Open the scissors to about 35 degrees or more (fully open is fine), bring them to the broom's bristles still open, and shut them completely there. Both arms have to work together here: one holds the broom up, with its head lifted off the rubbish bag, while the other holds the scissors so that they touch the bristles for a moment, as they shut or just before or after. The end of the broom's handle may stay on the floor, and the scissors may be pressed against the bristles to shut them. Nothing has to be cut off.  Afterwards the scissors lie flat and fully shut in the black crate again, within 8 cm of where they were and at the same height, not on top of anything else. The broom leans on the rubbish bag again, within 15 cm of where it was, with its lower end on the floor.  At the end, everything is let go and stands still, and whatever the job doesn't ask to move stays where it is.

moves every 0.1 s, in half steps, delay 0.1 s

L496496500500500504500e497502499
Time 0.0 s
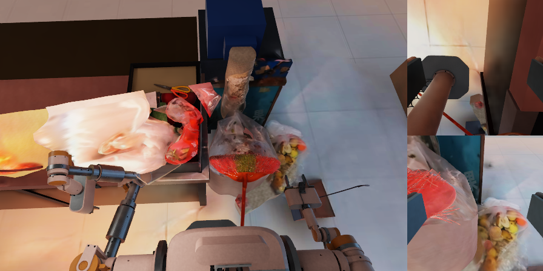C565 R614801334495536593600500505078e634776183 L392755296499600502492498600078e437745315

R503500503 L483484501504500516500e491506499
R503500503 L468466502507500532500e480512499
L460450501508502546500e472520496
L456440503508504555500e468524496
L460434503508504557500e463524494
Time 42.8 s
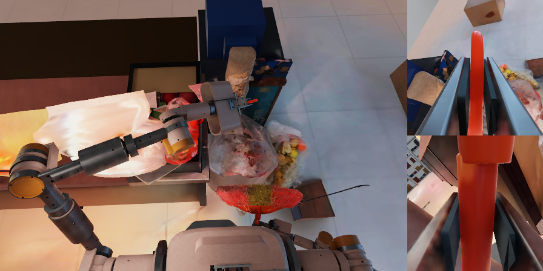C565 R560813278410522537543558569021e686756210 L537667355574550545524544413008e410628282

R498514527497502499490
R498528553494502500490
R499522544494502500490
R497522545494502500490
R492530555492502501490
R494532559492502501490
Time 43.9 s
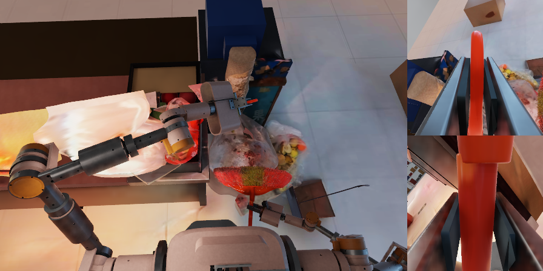C565 R558831304411528536545566560021e681770233 L537667355574550545524544413008e410628282

R487530548492500501490
R485530547494502500490
R482538551492500501490
R482534546492500501490
R486526540e466528518
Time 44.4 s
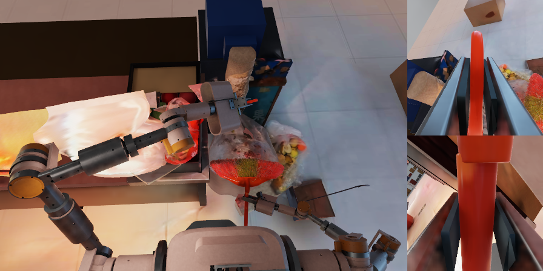C565 R554840316411530534545569556021e676776243 L537667355574550545524544413008e410628282

R489516526e473522502
R492510518496500502490
R498506512496502502533
R500502506498502501533
R502500504496502502521
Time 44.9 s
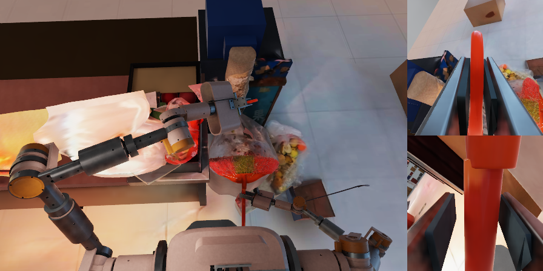C565 R552842320410530533544569557042e671780246 L537667355574550545524544413008e410628282

hold
hold
hold
R524492490
R544484482
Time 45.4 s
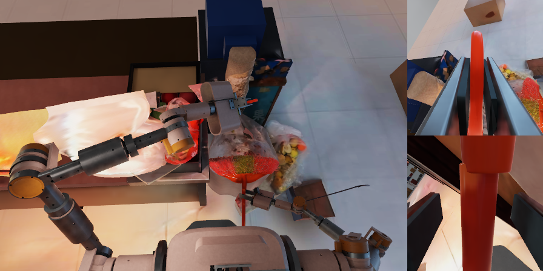C565 R552842321411530533544570556053e672779245 L537667355574550545524544413008e410628282

R540488486
R532490489
R530490490
R529492490
R523494493
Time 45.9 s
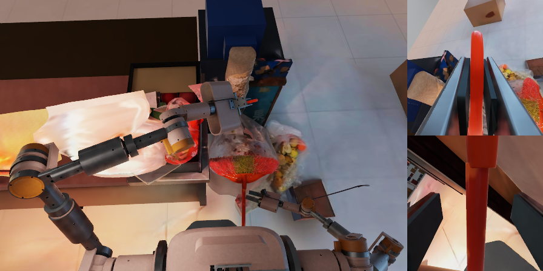C565 R561839318411530533544570556053e677775241 L537667355574550545524544413008e410628282

R517494495
R513496495
R513496495
R511496495
R512496497
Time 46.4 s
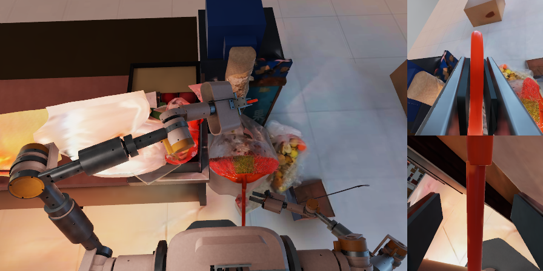C565 R565838316411530533545570556053e679773238 L537667355574550545524544413008e410628282

R512496497
R507498497
hold
hold
hold
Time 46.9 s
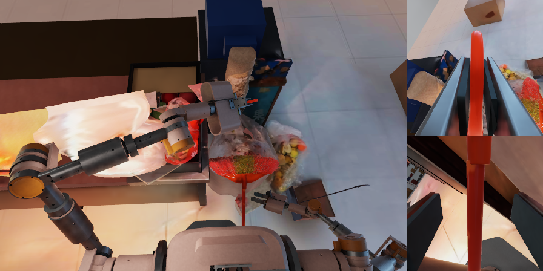C565 R567838315411530533545570556053e680771237 L537667355574550545524544413008e409630284

hold
L494502518e495508513
L475506560503500497493e483528537
L446518617506498493493e466554564
L414544665506494493493e454580584
L384578692504488494493e447602591
L358616703504484498493e443618588
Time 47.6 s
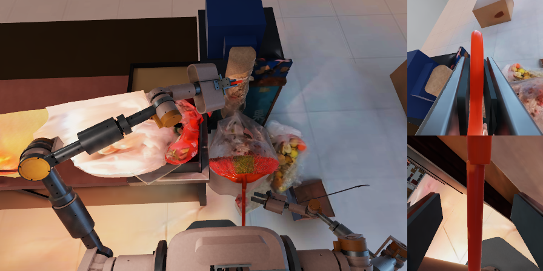C565 R567838315411530533545570556053e680771237 L521675387574544550527548417008e401644297

L344646689505484502493e444622575
L348658657502484506493e450614557
L371640613499486507493e462594539
L418592564498490505493e476560521
L467536524e490524506
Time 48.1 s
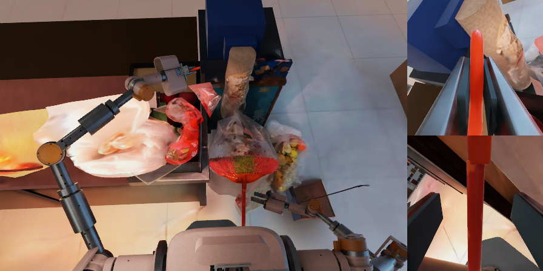C565 R567838315411530533545570556053e680771237 L487709423565547560534553422008e391667312

L493506505
hold
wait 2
L489542520495494509493e521502509
L455628559484480530493e573506526
L426672578479470548493e612512536
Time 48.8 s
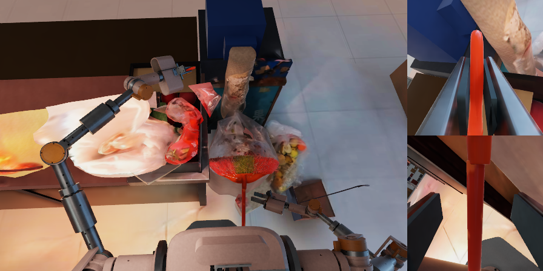C565 R567838315411530533545570556053e680771237 L484715428560551562535553423008e393670313

L434628560486474540493e596514528
L472552527497490519493e546508511
L497510503
L497504499
L497504499
